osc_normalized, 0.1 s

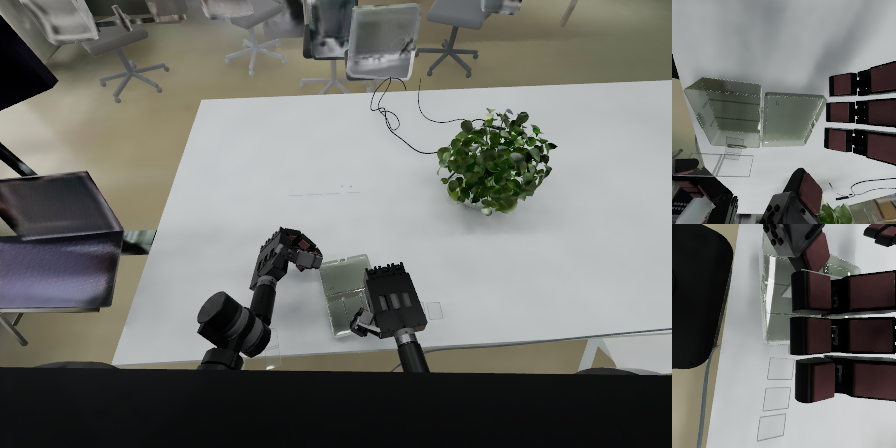R 421 -62 104, 36 84 -39, 77 -51 -38, 0, tips -16 95 158, -22 82 114, -25 101 90, -23 121 67. L 540 77 141, 61 -78 13, -46 -21 86, 59, tips -23 -99 157, -25 -155 168, -28 -181 147, -27 -199 119. Base. Camera 110 -2 933, 57 3 -82, 2 -100 -2

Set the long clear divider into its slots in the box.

[-0.002, 0.001, -0.017, 0.000, 0.000, 0.000, 1.00, 0.000, 0.000, 0.000, 0.000, 0.000, 0.000, 0.000, 0.000, 0.000, 0.000, 0.000, 0.000, -0.003, -0.002, -0.003, 0.004, 0.002, -0.002, 0.03, 0.000, 0.000, 0.000, 0.000, 0.000, 0.000, 0.000, 0.000, 0.000, 0.000, 0.000, 0.000, 0.000, 0.000, 0.000]
